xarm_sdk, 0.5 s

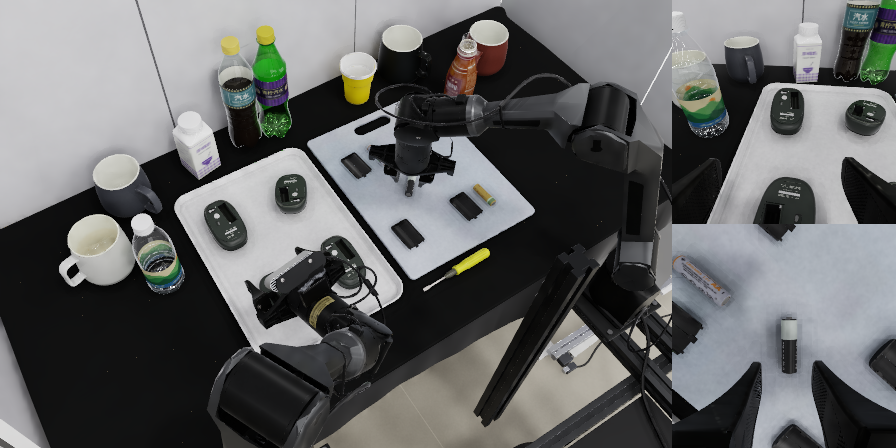R 340 -118 58, 19 -20 -96, -73 -68 0, 36. L 268 189 109, 92 11 -38, 12 -99 0, 86. Camera -196 373 952, 48 -30 -83, -53 -85 0
right.set_servo_cartesian([340.4, -117.8, 57.8, -179.9, -15.8, -46.9])
right.set_gripper_position(300)
left.set_servo_cartesian([268.0, 189.4, 108.8, 179.8, -67.9, 7.1])
left.set_gripper_position(728)

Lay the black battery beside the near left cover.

right.set_servo_cartesian([349.4, -129.8, 22.3, -179.9, -14.0, -46.4])
right.set_gripper_position(193)
left.set_gripper_position(734)
